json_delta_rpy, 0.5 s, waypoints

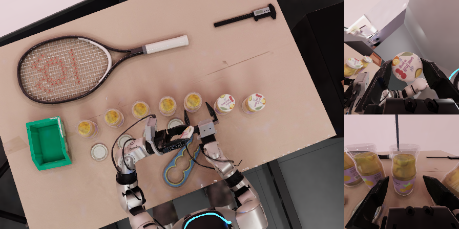R 371 -112 66, 99 2 -15, 2 -100 1, 76. L 292 -39 289, 1 -91 41, -59 33 74, 59. Camera 250 20 1392, 10 -3 -99, -32 -95 0

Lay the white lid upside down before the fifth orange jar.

{"right": {"position": {"x": -80.0, "y": 0.8, "z": 101.2}, "rotation": {"roll": -15.6, "pitch": -24.8, "yaw": 19.9}, "grip": 0.87}, "left": {"position": {"x": 2.5, "y": -13.3, "z": 1.3}, "rotation": {"roll": -6.4, "pitch": 6.3, "yaw": -6.1}, "grip": 0.54}}
